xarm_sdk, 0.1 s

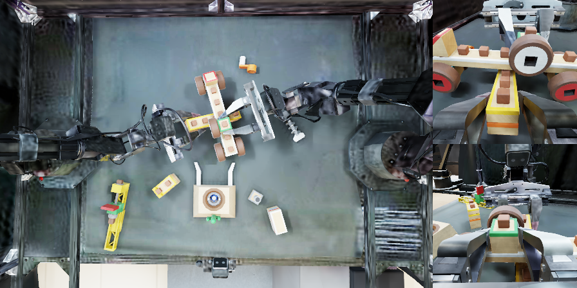R 77 -16 107, -34 94 -9, 94 34 -2, 31. L 83 61 66, 32 -86 -39, -94 -35 0, 31. Camera -1 1 700, 4 2 -100, 1 -100 -2
right.set_servo_cartesian([77.1, -15.7, 106.9, -166.2, -84.5, 95.9])
right.set_gripper_position(432)
left.set_servo_cartesian([82.9, 61.1, 66.2, 179.4, -67.1, -68.7])
left.set_gripper_position(429)

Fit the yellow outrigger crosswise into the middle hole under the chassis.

right.set_servo_cartesian([78.3, -28.3, 134.1, -163.1, -85.4, 90.5])
right.set_gripper_position(0)
left.set_servo_cartesian([83.0, 61.1, 66.2, 179.3, -67.1, -68.6])
left.set_gripper_position(0)
